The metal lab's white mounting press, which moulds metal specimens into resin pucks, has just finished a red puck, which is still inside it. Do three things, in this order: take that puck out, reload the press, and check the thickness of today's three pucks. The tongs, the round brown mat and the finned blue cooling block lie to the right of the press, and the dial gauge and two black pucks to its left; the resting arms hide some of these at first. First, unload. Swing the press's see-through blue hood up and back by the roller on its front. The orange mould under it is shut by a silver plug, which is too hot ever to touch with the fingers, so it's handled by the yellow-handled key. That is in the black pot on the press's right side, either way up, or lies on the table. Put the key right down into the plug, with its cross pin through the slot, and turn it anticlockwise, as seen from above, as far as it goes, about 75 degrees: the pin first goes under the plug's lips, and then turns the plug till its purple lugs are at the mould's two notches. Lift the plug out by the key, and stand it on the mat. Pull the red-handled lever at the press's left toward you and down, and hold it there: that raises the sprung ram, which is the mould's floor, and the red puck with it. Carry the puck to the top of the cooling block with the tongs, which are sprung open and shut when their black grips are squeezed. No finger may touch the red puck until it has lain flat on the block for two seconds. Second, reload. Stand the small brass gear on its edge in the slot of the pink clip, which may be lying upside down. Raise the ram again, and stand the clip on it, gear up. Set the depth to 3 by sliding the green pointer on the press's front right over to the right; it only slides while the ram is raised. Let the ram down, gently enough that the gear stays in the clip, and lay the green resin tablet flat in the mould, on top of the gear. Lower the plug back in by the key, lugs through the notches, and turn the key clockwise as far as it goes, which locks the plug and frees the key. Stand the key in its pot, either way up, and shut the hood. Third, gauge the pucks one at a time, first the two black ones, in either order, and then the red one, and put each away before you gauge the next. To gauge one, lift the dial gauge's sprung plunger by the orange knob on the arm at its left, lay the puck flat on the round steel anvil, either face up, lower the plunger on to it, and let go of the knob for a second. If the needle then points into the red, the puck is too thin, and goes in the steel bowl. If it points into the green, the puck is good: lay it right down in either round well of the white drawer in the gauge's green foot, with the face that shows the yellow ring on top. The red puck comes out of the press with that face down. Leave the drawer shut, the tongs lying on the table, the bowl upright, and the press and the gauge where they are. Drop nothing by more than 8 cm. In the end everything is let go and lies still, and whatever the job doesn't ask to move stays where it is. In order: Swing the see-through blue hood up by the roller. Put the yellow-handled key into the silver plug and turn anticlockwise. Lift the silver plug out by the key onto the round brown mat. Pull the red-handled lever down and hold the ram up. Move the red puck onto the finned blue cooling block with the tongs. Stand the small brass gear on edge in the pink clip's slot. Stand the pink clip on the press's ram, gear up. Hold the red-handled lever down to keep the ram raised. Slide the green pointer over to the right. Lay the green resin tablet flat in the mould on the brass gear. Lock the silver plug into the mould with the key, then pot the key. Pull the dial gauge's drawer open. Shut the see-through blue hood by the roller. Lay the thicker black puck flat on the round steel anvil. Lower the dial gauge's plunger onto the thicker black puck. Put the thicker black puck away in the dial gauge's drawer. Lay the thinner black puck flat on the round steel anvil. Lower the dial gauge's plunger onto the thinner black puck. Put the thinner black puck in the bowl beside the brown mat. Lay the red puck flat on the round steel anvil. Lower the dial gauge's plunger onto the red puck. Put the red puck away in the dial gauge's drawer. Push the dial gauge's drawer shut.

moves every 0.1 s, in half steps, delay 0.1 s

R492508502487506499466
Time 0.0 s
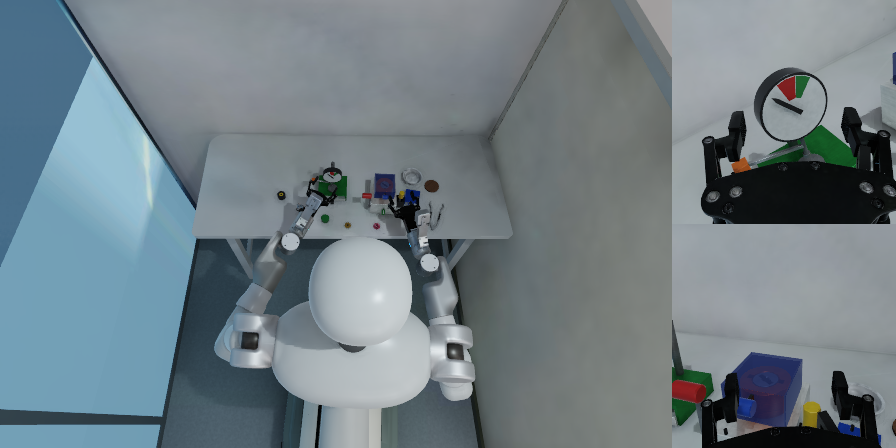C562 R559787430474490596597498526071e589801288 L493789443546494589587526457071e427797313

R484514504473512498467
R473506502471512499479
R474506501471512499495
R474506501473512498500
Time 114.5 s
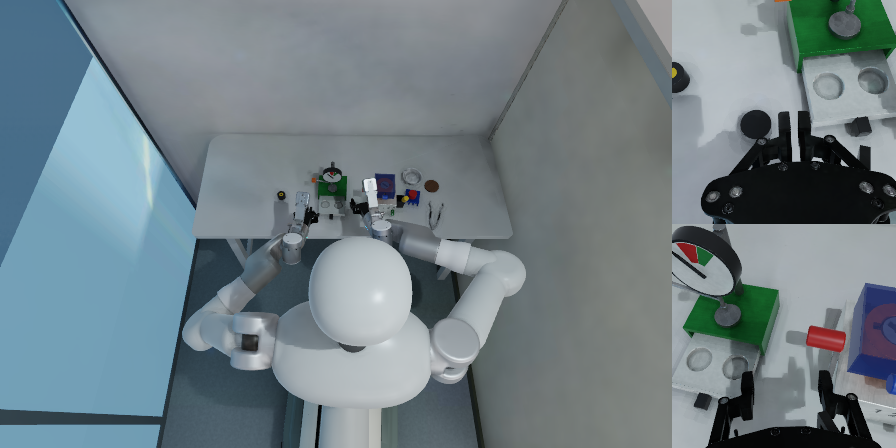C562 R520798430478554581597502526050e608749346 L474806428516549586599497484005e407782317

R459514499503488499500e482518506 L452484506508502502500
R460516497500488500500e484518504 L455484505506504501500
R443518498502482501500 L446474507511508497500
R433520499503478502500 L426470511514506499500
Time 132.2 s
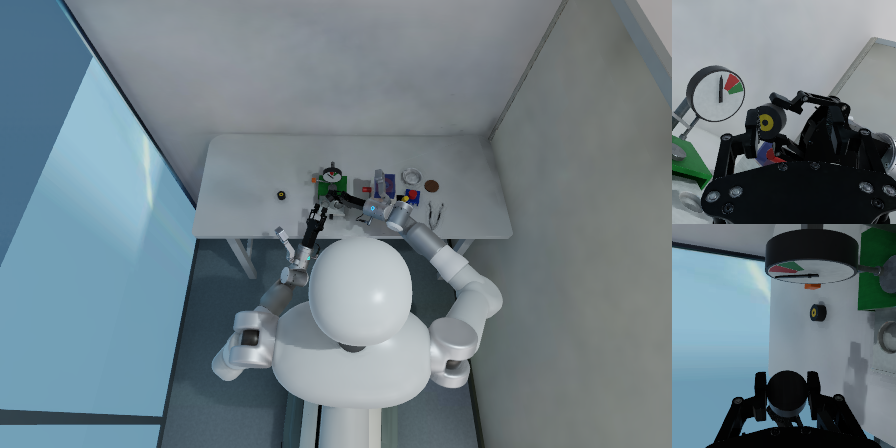C562 R497789431417527549533595503031e603772337 L489787416533446577544436436049e429800299

R495482485485500521490 L505506496
R496482488486500520490 L505506496
R499490495492500509490e480532483 L502506497
R499492495493500508490e475538480 L502506497
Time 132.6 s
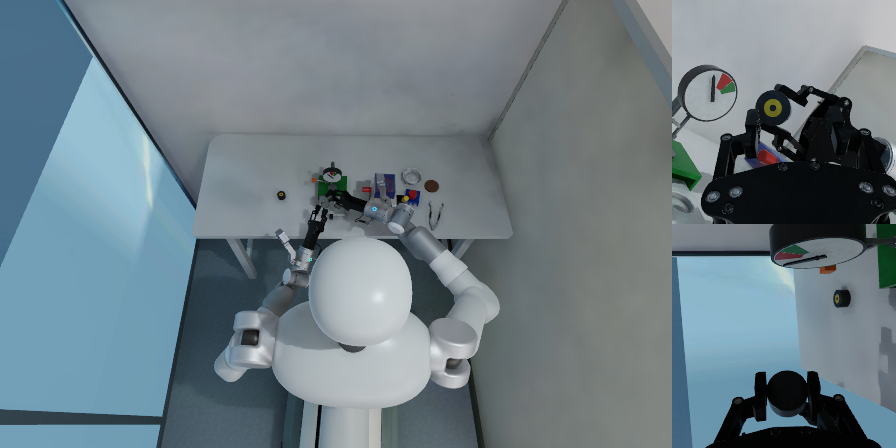C562 R496787428414522546522597494031e601777334 L489787416533446577543436436049e430800299

R495484492490502517490 L504504498
R496486491490502517490 L503504499
R496488491490502517490
R498490496494500510490e470532480
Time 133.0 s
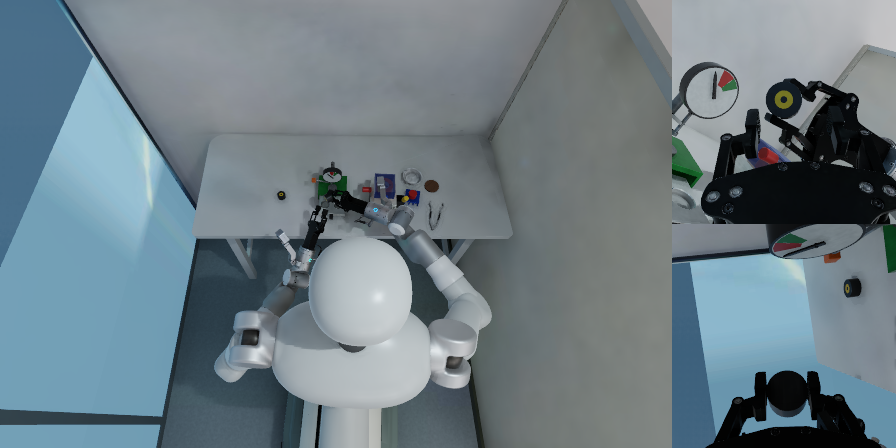C562 R496784427413516546510598486031e598782331 L490788416533446577543436437049e430800299

R498494499e472528485
R499494502
hold
hold
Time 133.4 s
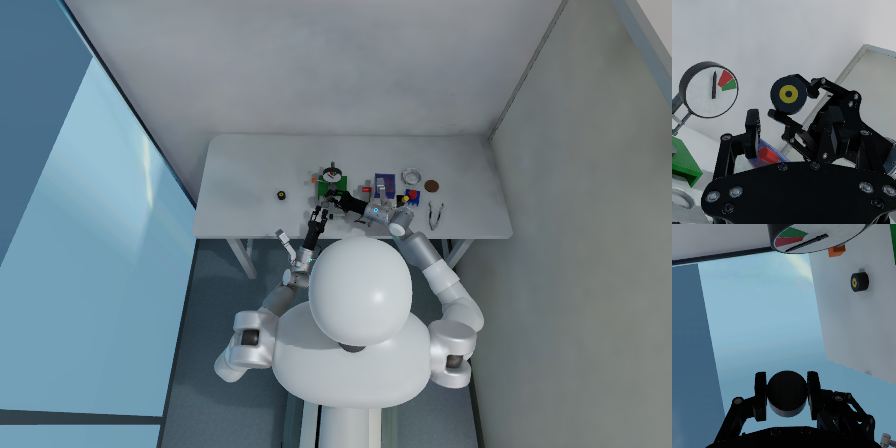C562 R495784427412515546509599486031e595785329 L490788416533446577543436436049e430800300

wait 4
L504486516
L507474535
L510468541
L512472538
L508484521500500500471
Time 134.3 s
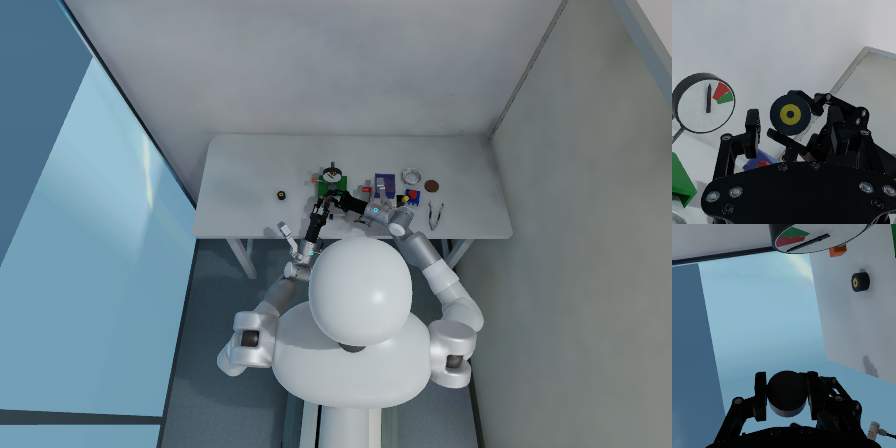C562 R495784427412515546509599486031e595785329 L492782423534446577543436436049e431800304

L502496508500500500471
L499504502497498501481
L503500499500500500490
L501500498500500500490
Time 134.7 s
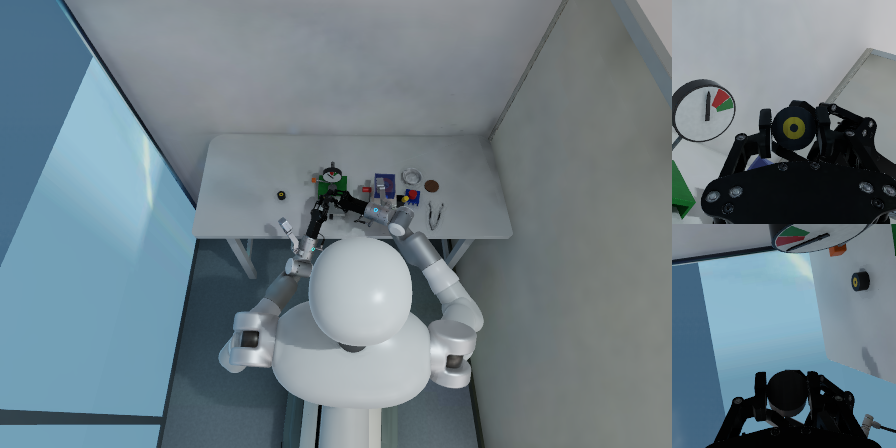C562 R495784426412515545509599486031e595785329 L492782424533446577543436437031e432800305

L501500498500500500490
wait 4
R502500501500500500516
R502500501500500500516
R500500500500500500511
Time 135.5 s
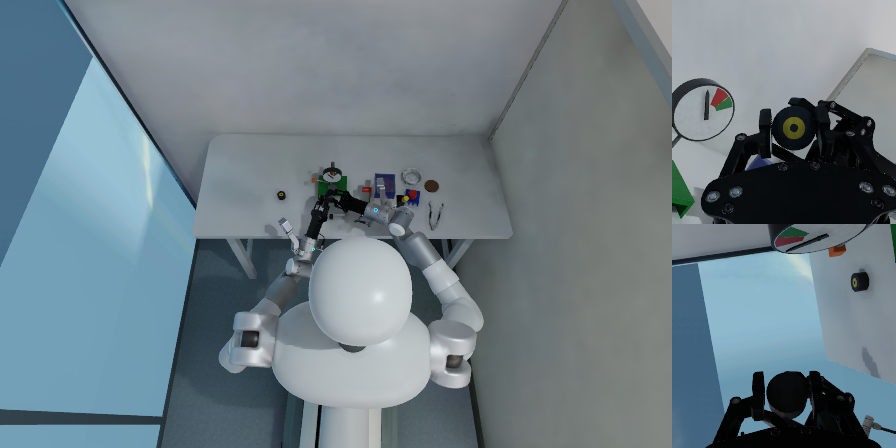C562 R495784427412515546509599485043e595785329 L493782424533446577543436437031e432800305

hold
hold
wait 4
R524496487
R549492473501500498500
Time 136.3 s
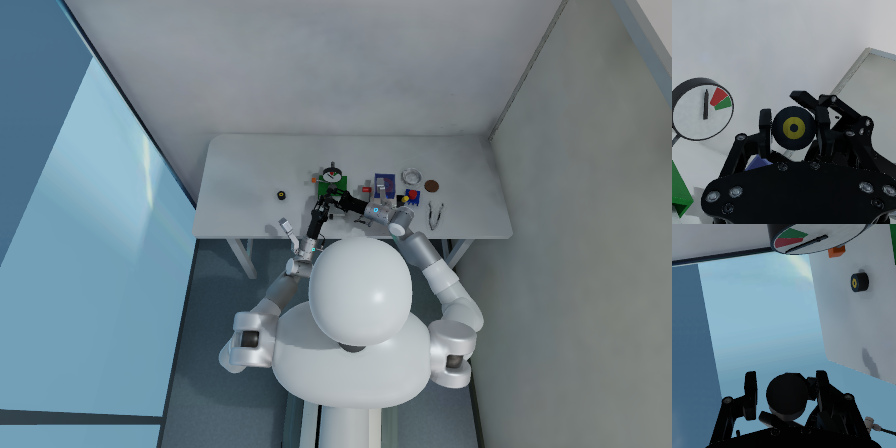C562 R497783425412514545509599486045e596785328 L492782424533446577543436437031e432800305

R553500478514500485500e523512465
R538504483524498475500e514510473
R525502489526498476500 L500512507492502514490
R520506494527498474500 L501524514482502529490
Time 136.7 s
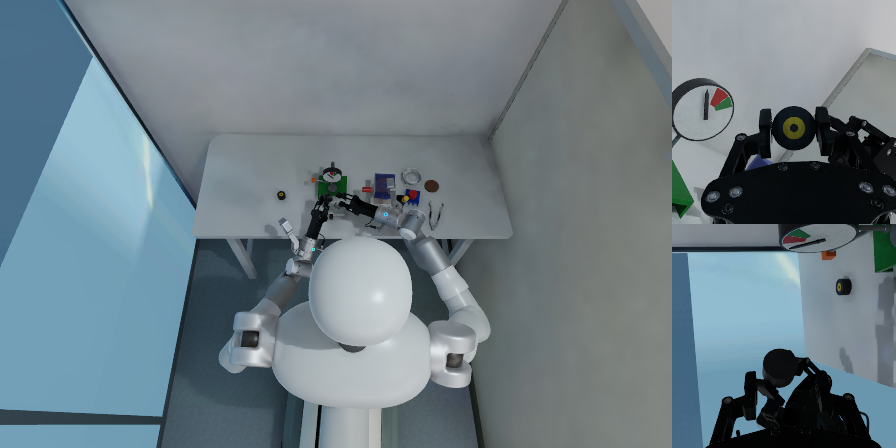C562 R506783422414520547523597500045e601785324 L492783425535450579545435439031e429799305

R516508493527498474500 L501526514482504534490
R516506493527496474500 L504526512483504532490
R517506491527496474500 L503524514482504534490
R516504493527496474500 L503524514482504534490
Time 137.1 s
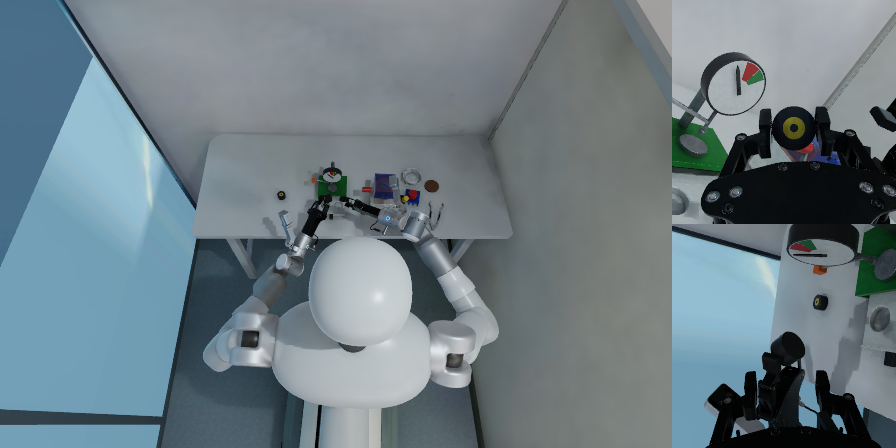C562 R509785421418527551542589521045e606783322 L492790428547472584560440447031e420795306

R514506492528496473500 L501522514484504535490
R516506493528498473500 L503524514482504534490
R516506493527498474500 L503522514483504532490
R516506493527496474500 L503522514483504532490
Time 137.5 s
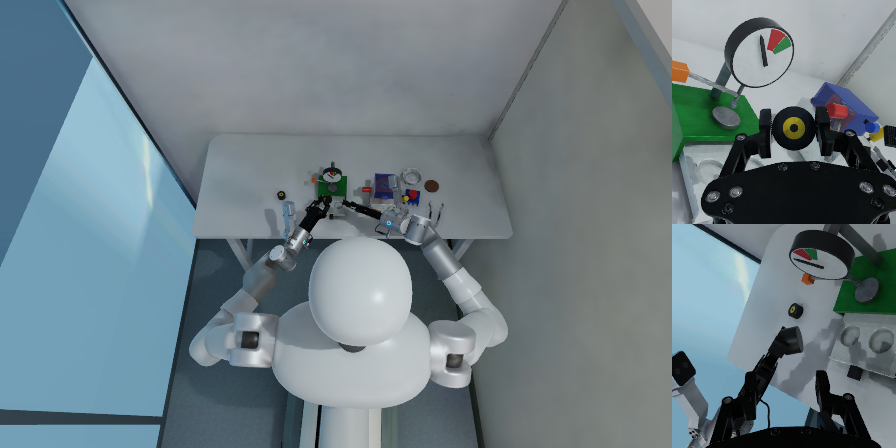C562 R513786420423532555557572539045e611780321 L492796432553497585572449453031e413790310

R516506493525496473500 L502522515482504534490
R516504493527498474500 L502520515485504533490
R516504493527498474500 L501520517485504533490
R514508492527496474500 L502522515482504534490
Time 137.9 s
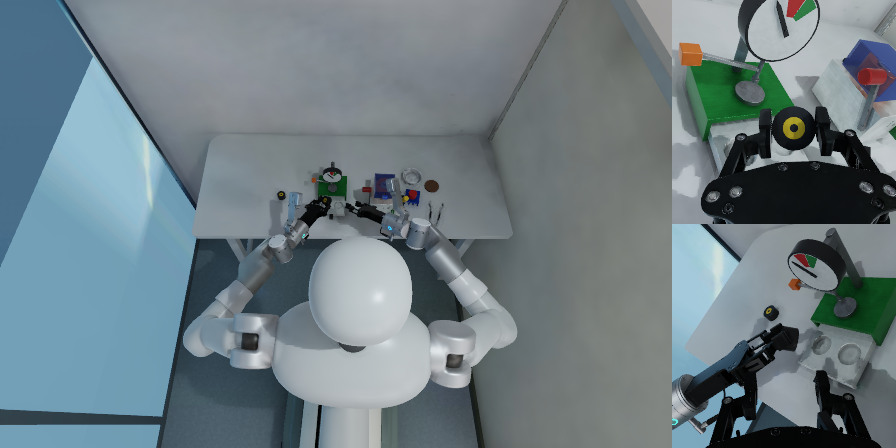C562 R516787419428535561569550552045e615777320 L492803435552522582582462458031e410785316

R516506493528496473500 L501518517483504532490
R516506493525498473500 L503518518483504532490
R514504492527496474500e514492488 L501522517483502532490
R516506493527496474500 L503520518484502530490
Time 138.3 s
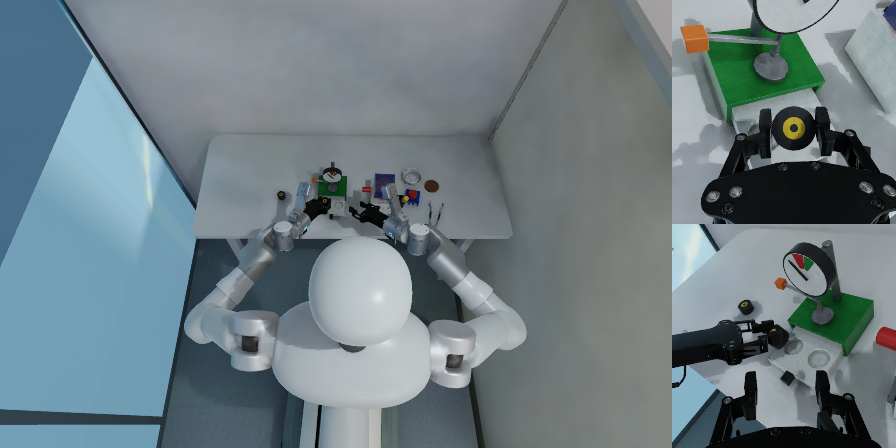C562 R520788418434535566575523562045e619774318 L492808438546545577589478460031e411782325

R514508492523498477500 L504520516485502528490
R511506493520498479500 L504514516487502525490
R509504494516498484500 L504512512489502519490
R507502497510500492500 L505504508494502510490
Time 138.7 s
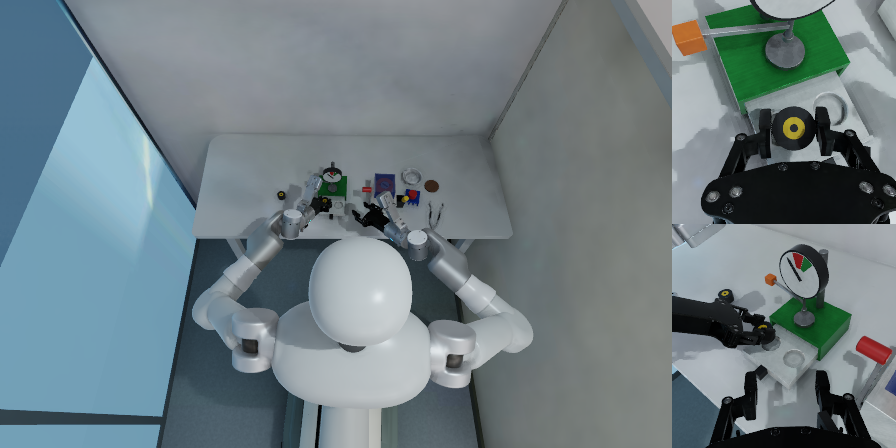C562 R522789417438534571576502565045e621773316 L491813441537561571592490461031e415780333

R501504498 L503506507494502510490
L500514507492502514490
L502512508493502515490
L502512508492502516490
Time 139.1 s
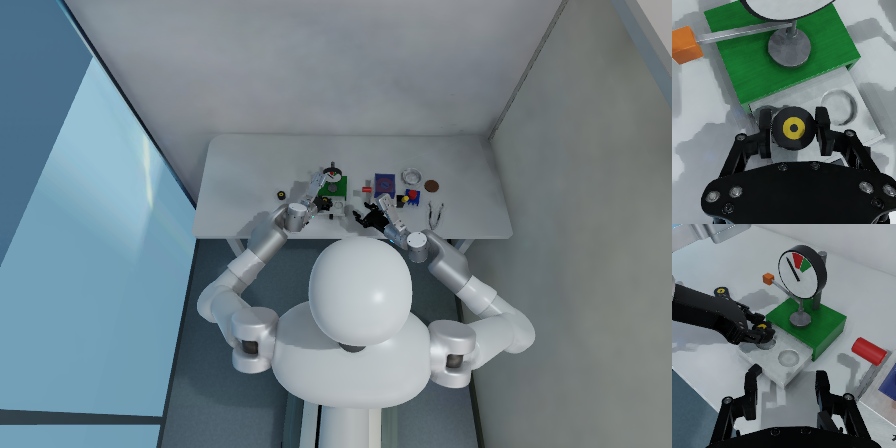C562 R522789417439534571576500565045e622772316 L491815442532567567592496460031e418779337

L503508507494500510490
L505502503
hold
hold
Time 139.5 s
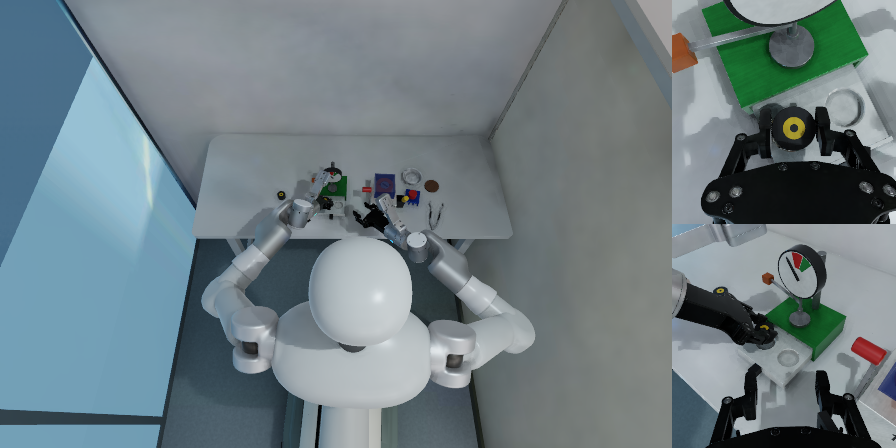C562 R522789417439534571576500565045e622772316 L492815443529570565592499460031e421778340

hold
L500508500
L498514499
L501512498
L501514498
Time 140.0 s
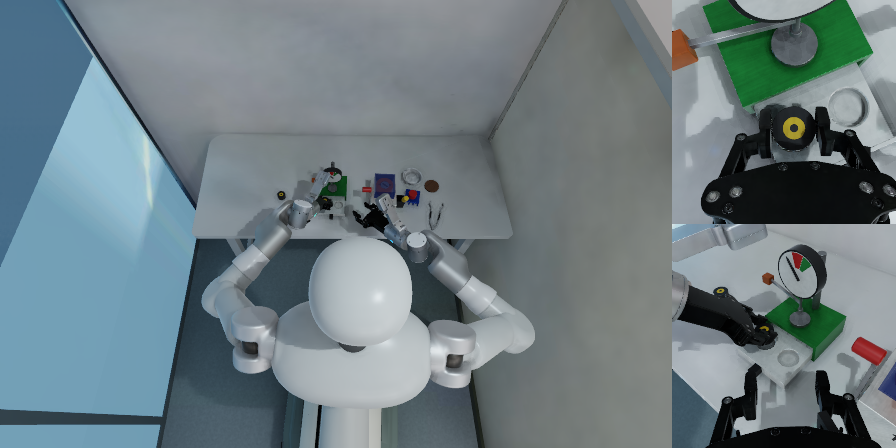C562 R522789417439534571576500565045e622772316 L491817443528570565592500461031e421778340

L501516498e493492503
L501514498e492490505
L497510501
L500512500
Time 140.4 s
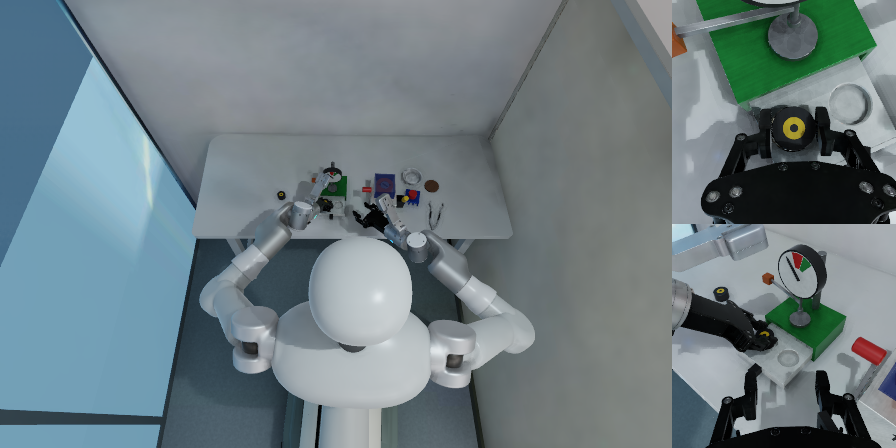C562 R522789417439534571576500565045e622772316 L491820443528570565592499461031e420778340

L501512498
L501508498499502502514
L501504498500502500512
L503502499500502500509
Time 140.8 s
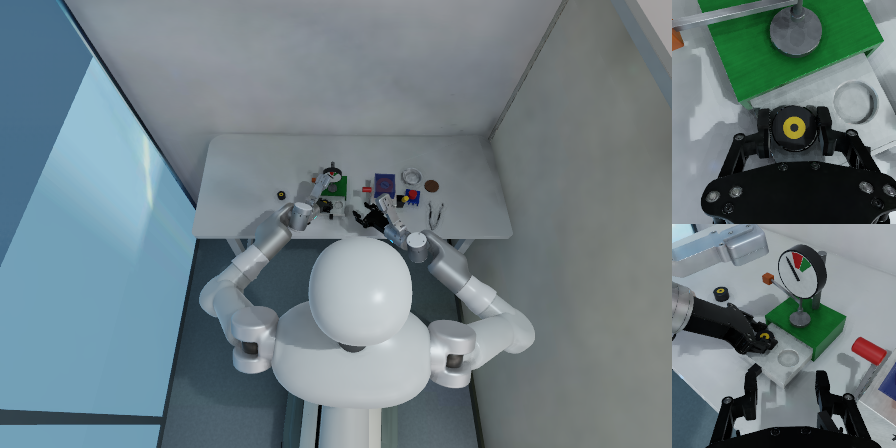C562 R522789417439534571576500565045e622772316 L491821443528570565592500460040e420778340

hold
hold
hold
hold
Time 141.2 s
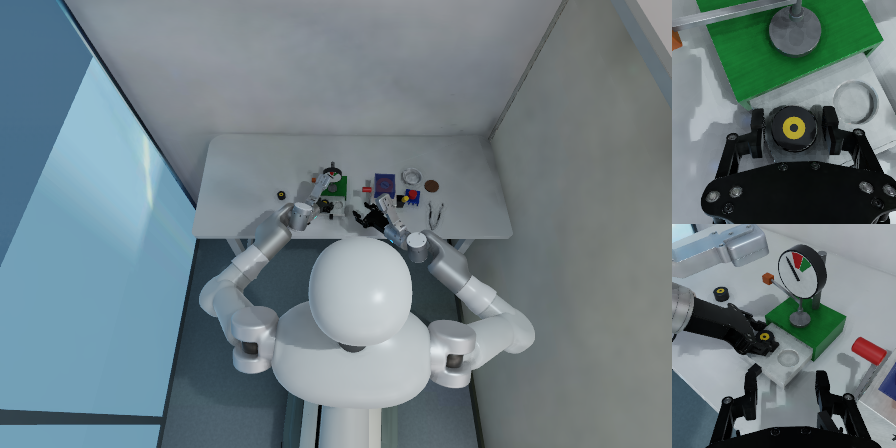C562 R522789417439534571576500565045e622772316 L491821443528570565592500460042e420777340

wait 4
L500474500
L498446499
L468450511503504499508
L438474518503508499508
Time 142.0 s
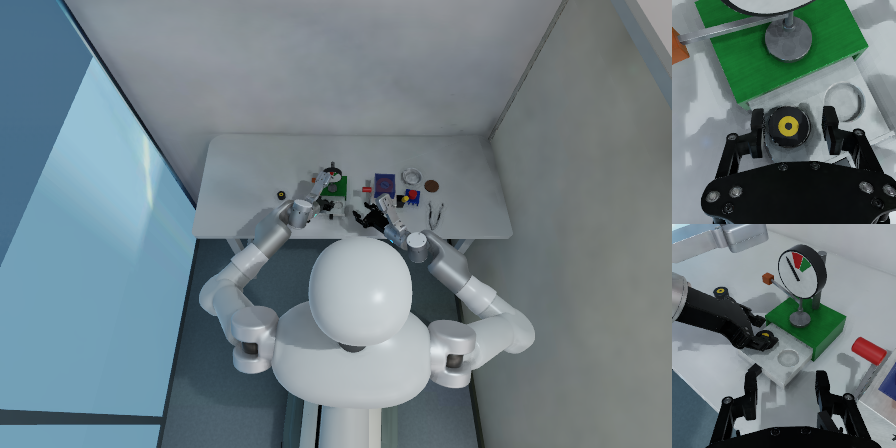C562 R522789417439534571576500565045e622772316 L491814442531571564590499457044e417775340

L423488519502508501505
L424494517502508501500
L422500516499508502500
L420502517499508502500
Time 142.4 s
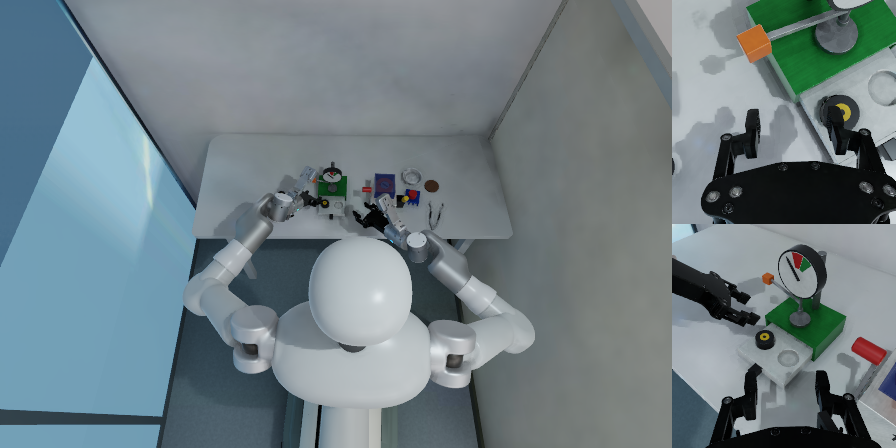C562 R522789417439534571576500565045e622772316 L476814445536571561587499450049e409768339

L447498515
L446500512501504503500
L442502512500512500500
L424500517502508501500
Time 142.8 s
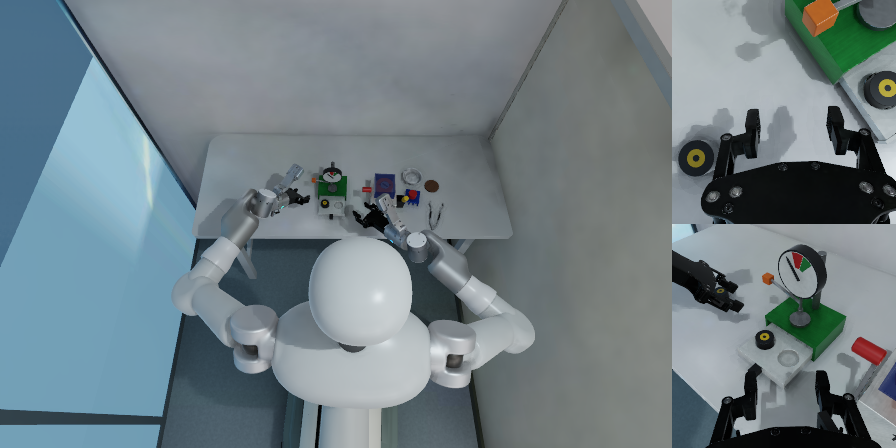C562 R522789417439534571576500565045e622772316 L465814448540571558583499444049e404763338

L445500514
L459500510500504500500
L463500508500508500500
L459498510
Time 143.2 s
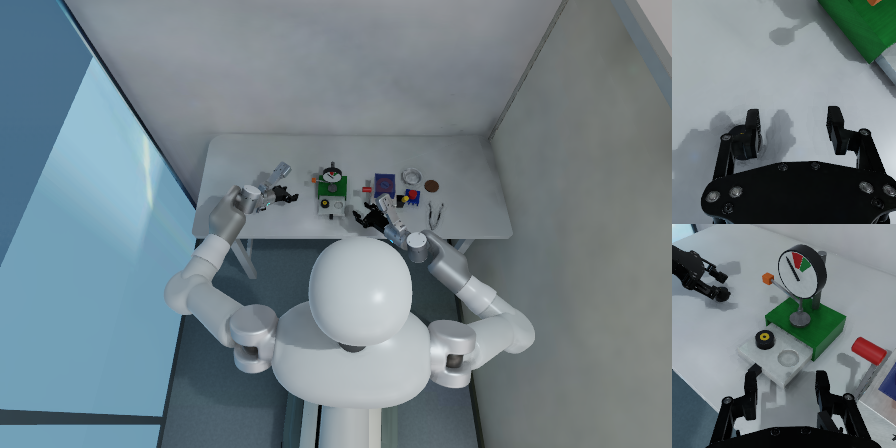C562 R522789417439534571576500565045e622772316 L456814450543571557580499441049e402759337

L470500507502502501500
L475500506
L479500504500502500500
L482498503
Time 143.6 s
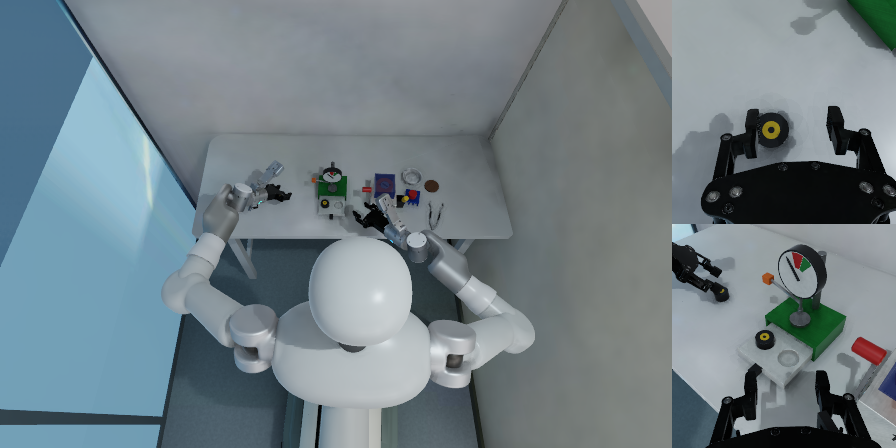C562 R522789417439534571576500565045e622772316 L451814451544570556579500439049e401757337

L482498506500502500500
L484500504
L485500505500502500500
L490500501
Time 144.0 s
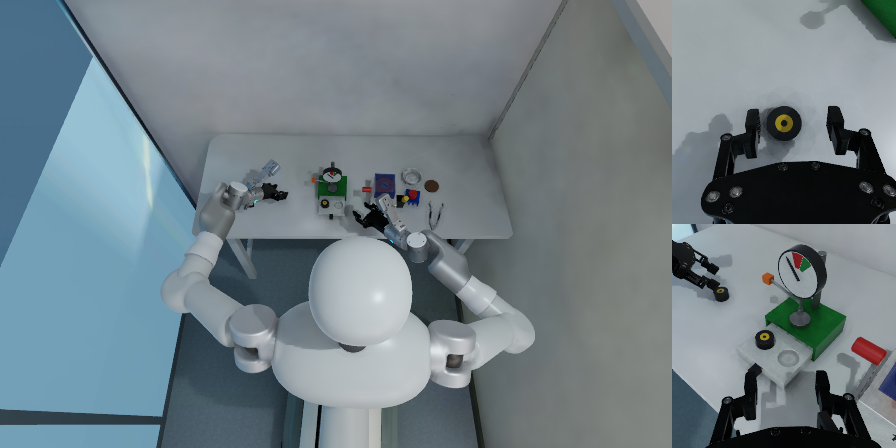C562 R522789417439534571576500565045e622772316 L448814451545571555578499438049e401757338

L496498502
hold
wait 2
L501514505
L502526508
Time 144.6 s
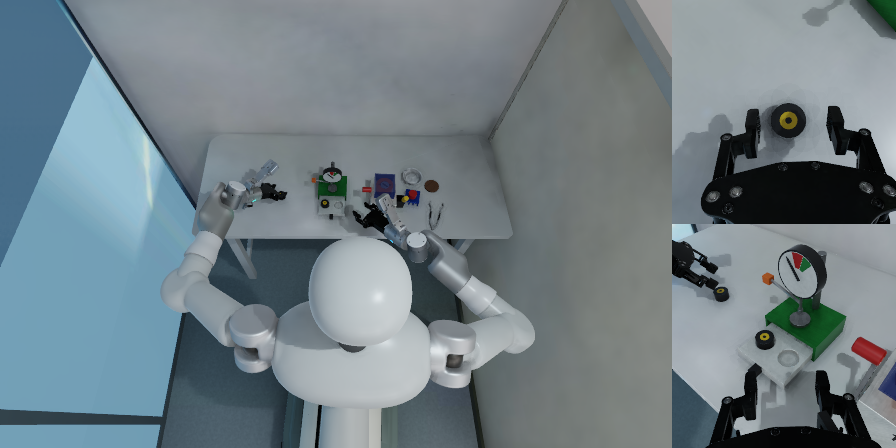C562 R522789417439534571576500565045e622772316 L447815452544570555578500438049e401757338

L504530505
L503520502
L502518501
L502518501
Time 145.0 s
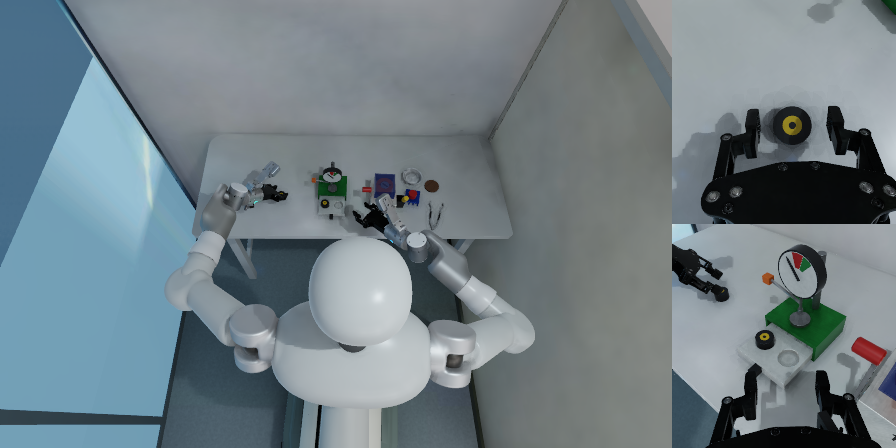C562 R522789417439534571576500565045e622772316 L448819453545570555578500438049e403758339

L503518499
L502516501
L502518501
L502518501
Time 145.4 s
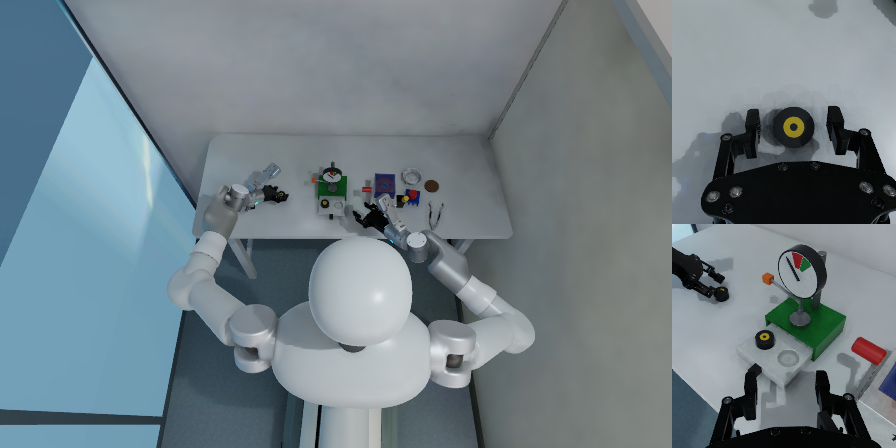C562 R522789417439534571576500565045e622772316 L448822454545570555578499438049e404759340

L503510499500500500471
L501504498500500500471
L500502500500500500481
L500500500500500500490
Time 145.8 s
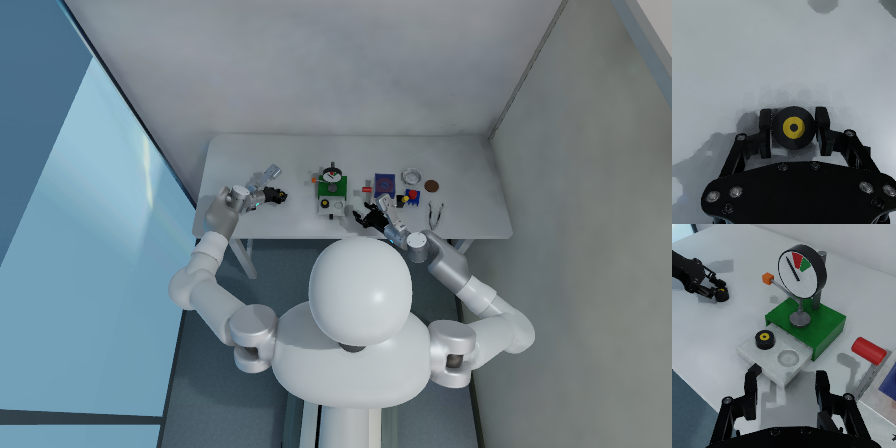C562 R522789417439534571576500565045e621773316 L448823453545571555578499438031e404759340

L500500500500500500490
L500500500500500500490
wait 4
R495498501488498512505 L500476500
R488496504477498523505 L501452498
R488492509475500527500 L519442492511498486490
R487492506476500528500 L533448485518494471490
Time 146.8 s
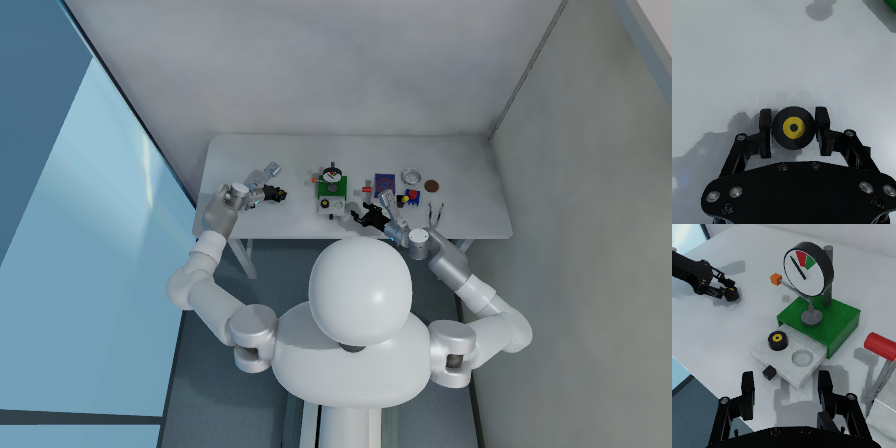C562 R520789417433535566574519565050e620774317 L451815453548566557578498438031e402759338

R487494506475500529500 L534470471516494470490
R489494507474500528500 L534474471517494468490
R489494507475500527500 L536478471517494468490
R487492506475498527500 L534482471516494470490
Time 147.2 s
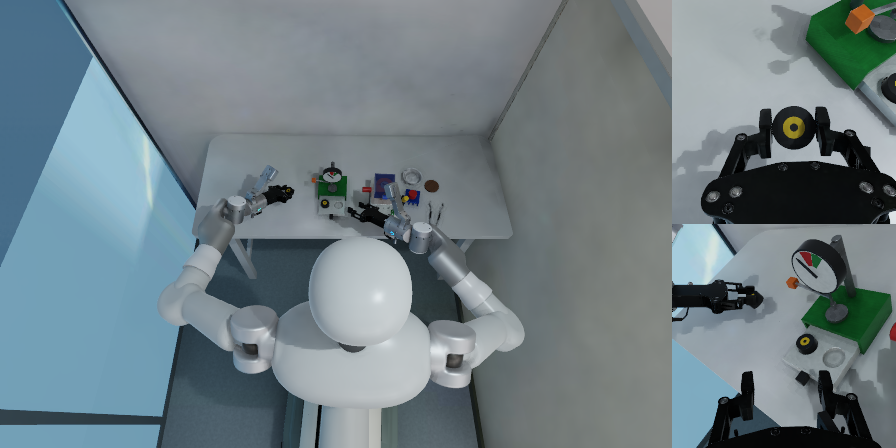C562 R517788418426532559567547558050e616777318 L459808448559545567579487440031e398762329

R487494506474498528500 L536478471517494468490
R488494509475500527500 L535478472515494467490
R487494506475500527500 L536480471515494467490
R487494506475500527500 L537478473517492468490
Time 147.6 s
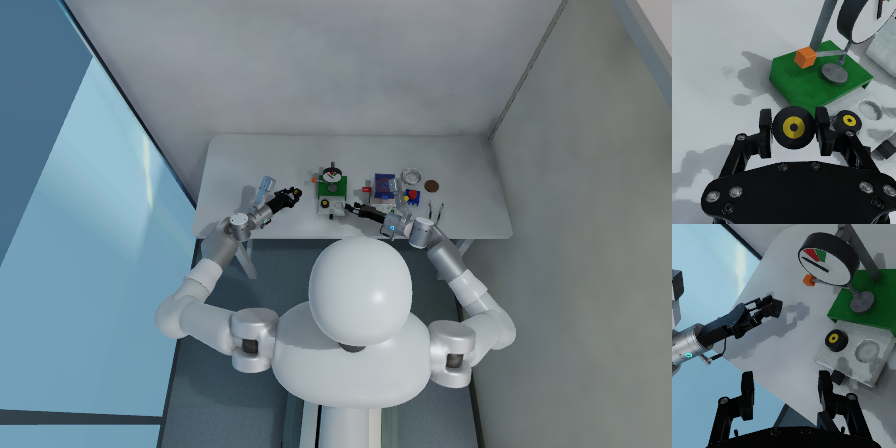C562 R514786419419527552554570547050e612780320 L466802443564520574577475441031e397767322

R489496507474500528500 L539478470515494467490
R488494509474500528500 L541478471516494465490
R488494509475500527500 L540478473516494465490
R489494507475500527500 L544478470515496467490
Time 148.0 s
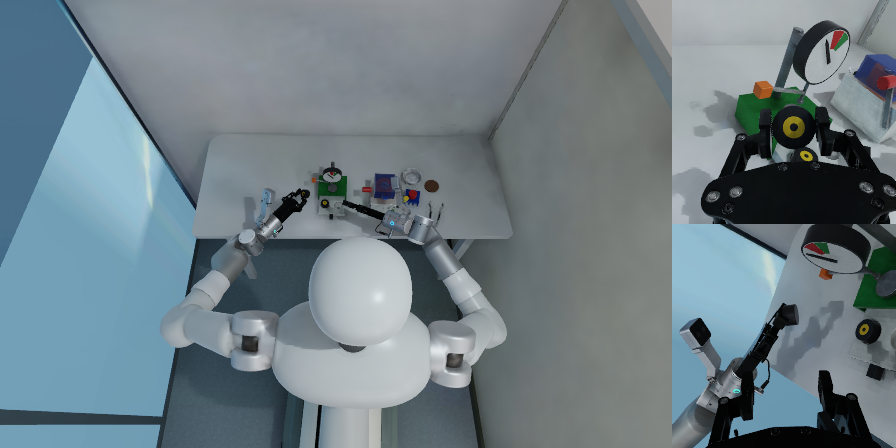C562 R510785420414519547537587532050e608783321 L474796437562494578572465440031e400775317

R489496507475500527500 L543474472517496468490
R487496506475500527500e468520502 L543474472516496465490e547556484
R487494506474498528500e467520501 L540476473516494465490e554558484
R487494506474498528500 L537478473516494465490
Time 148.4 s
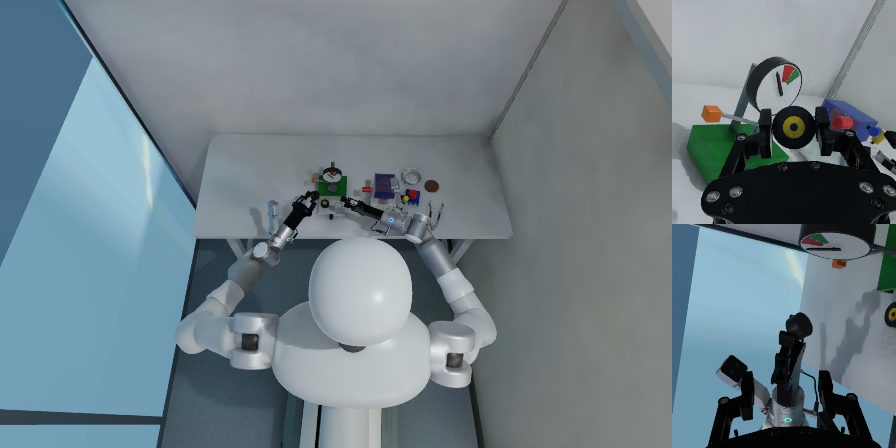C562 R507784421410510543517598513050e603786322 L483790431555469578565456437031e408784315

R496498507486500515500 L523488486510498480490
R495498504487500513500 L518490490508496484490
R492494505482500517500 L520482486511494478490
R491498504485500517500 L526486483509498477490
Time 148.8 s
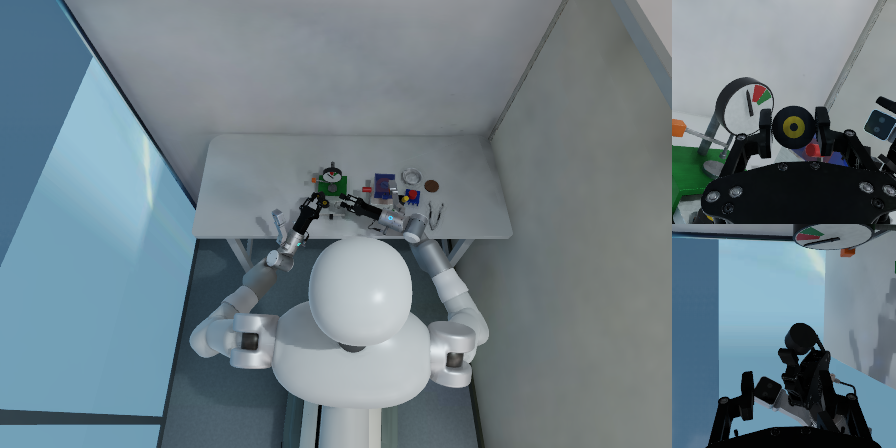C562 R505783422409503542504600500050e599788322 L488786428547454576559452435031e416791314

R496498502492500509500 L514494492504498489490
L508494495503498490490
R502496501e487510494 L508492495504498489490
R502496501e485510493 L511494493506498490490
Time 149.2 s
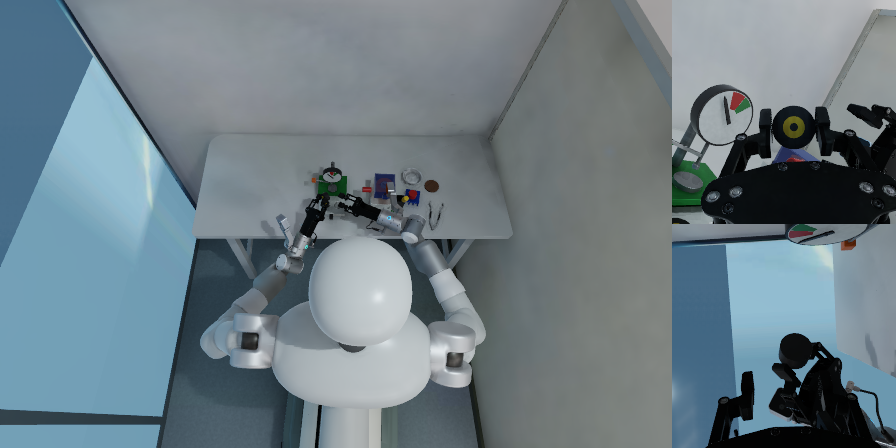C562 R505783422409502542501600497050e597789322 L491784426542448574555449433031e422794313

L509494494505496491490
L508494495503498490490
L509492494503498490490
L508494495505498491490
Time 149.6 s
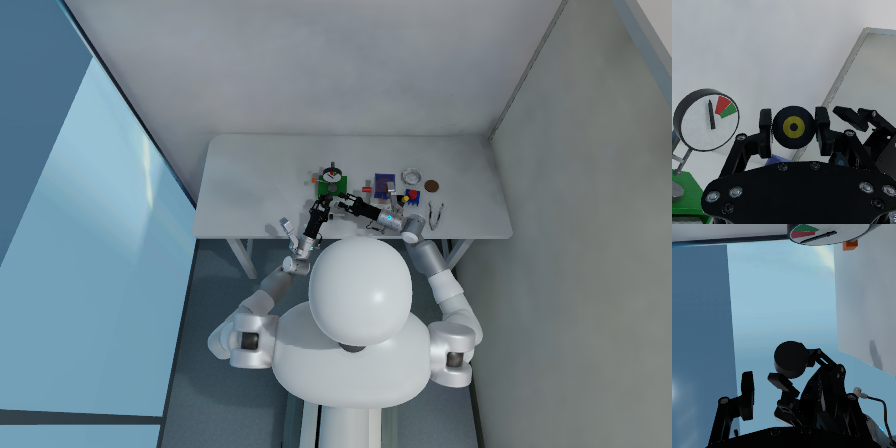C562 R505783422409501542500600497050e596790322 L493782424537442573553448432031e426796313

L504498498
Re489508496
Re489508496 L496498502
L497498501
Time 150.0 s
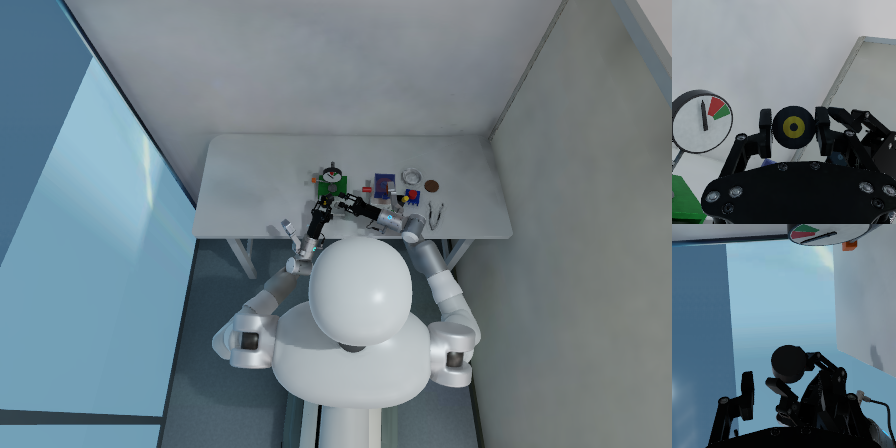C562 R505783422409501542500600497050e595790321 L494782424536441572552448432031e428797313

hold
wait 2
R487502506
R475504511
R472500511
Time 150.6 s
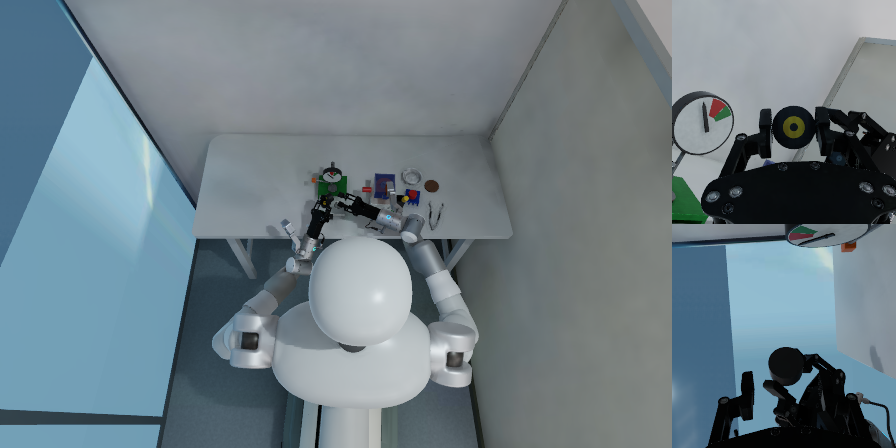C562 R503784423409502542500600497050e593791322 L493782424536440572552448432031e428797313

R483500509
R487498506
R484498507
R484496507
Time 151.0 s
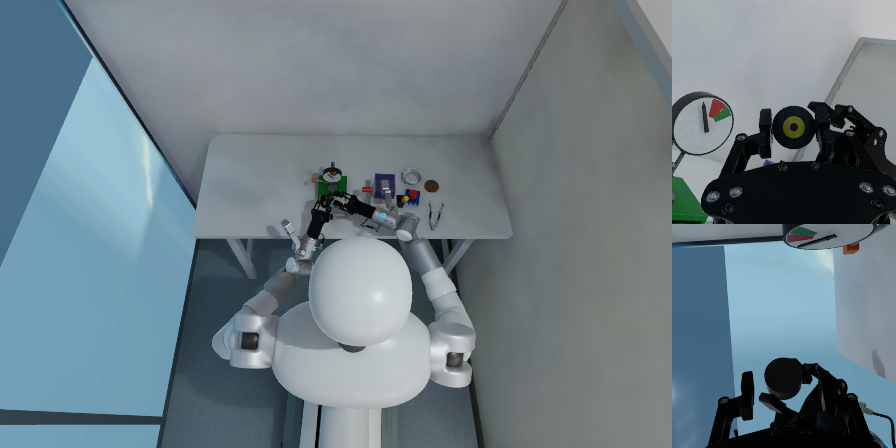C562 R500784425409502542500600497050e590791324 L493782424536440572552448432031e428797313

R485498505
R487498506e481504505
R484498507
R492496505499500502470
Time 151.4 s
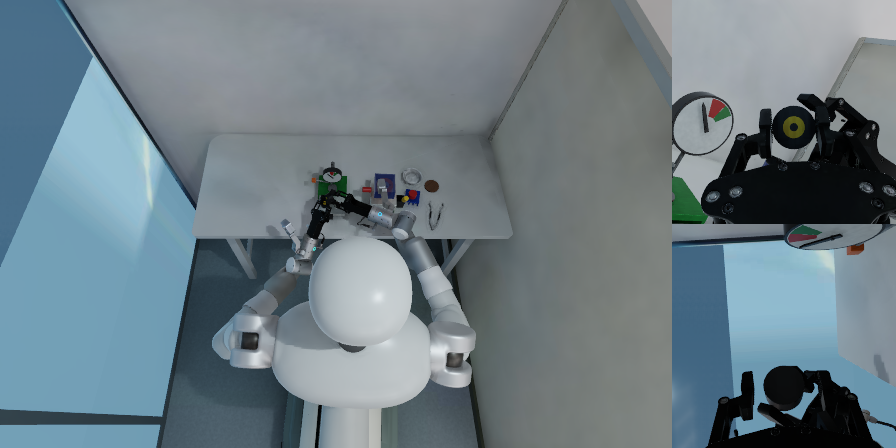C562 R497784426409501542500600497050e588791325 L493782424536440572552448432031e428797313

R499498502500500500470
R500498500502500501481
R500500500500500500490
R500500500500500500490
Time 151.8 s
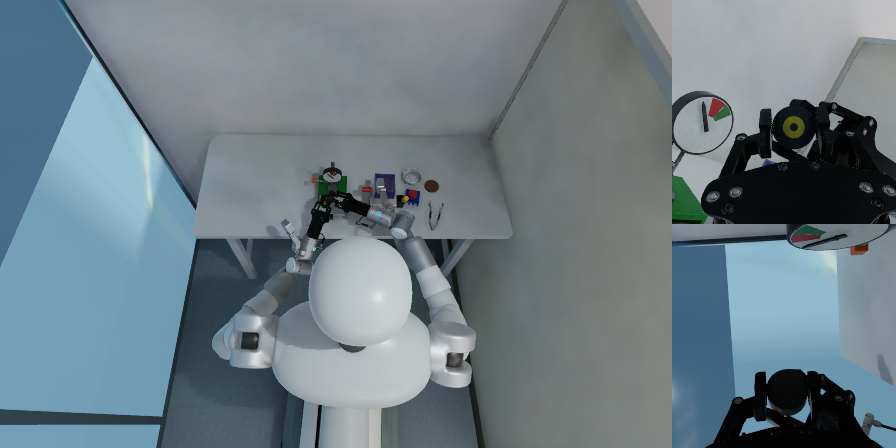C562 R496784426409501542500600497031e587791326 L493782424536441572552448432031e428797313

R500500500500500500490
hold
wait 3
L499500502500500500517
L499500502500500500517
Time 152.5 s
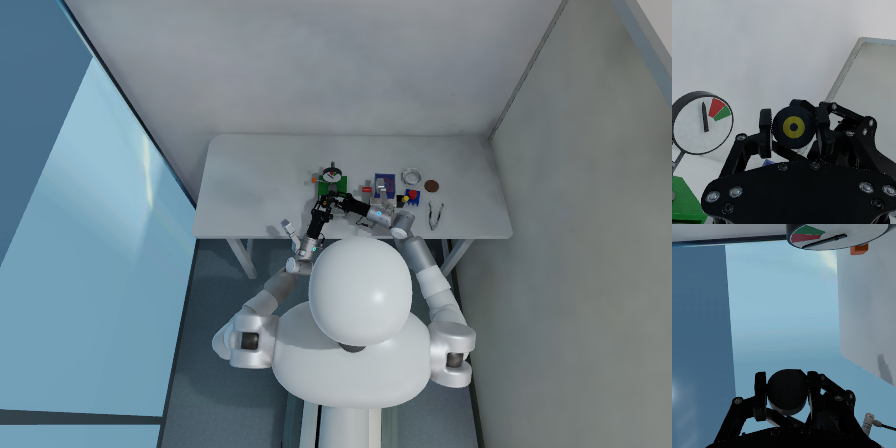C562 R496784426409501542500600497031e587791326 L493782424535440572552448432034e428797313

L500500500500500500512
hold
hold
hold
